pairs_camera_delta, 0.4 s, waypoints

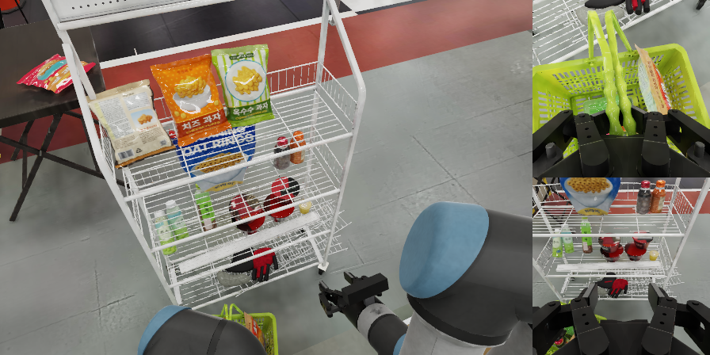R 168 252 867, -30 -21 93, 93 -29 23, 58. L -128 568 1243, 7 21 97, 99 11 -10, 0. Camera 1656, -1 -64 -77

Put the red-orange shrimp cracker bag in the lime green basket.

R: position x=+0 y=+0 z=+0 rotation rx=-0.1 ry=+0.0 rz=+0.1 grip=+1 | L: position x=-1 y=+3 z=+2
